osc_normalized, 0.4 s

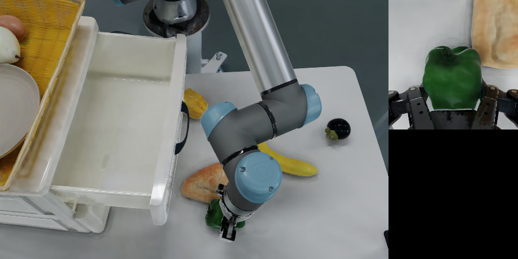R 583 470 25, 4 -10 -99, -98 -21 -2, 67. Camera 795 510 868, -41 -23 -88, -46 89 -2

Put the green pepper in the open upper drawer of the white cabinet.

[-0.004, 0.012, 0.116, 0.003, -0.003, 0.000, 0.44]
